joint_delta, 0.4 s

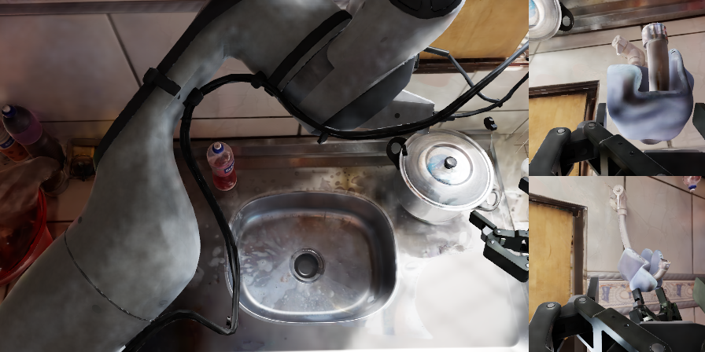R joints 19 -78 -30 -163 5 146 -39, 375 -320 523, 79 45 -42, -50 87 0, 88. L joints -15 25 -41 -58 32 97 -42, 579 -137 543, 40 -7 -91, 15 99 -1, 80. Camera 189 7 1096, 37 -1 -93, -3 -100 0

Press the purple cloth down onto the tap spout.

R500500500500500500500501 L516466493466494516496508
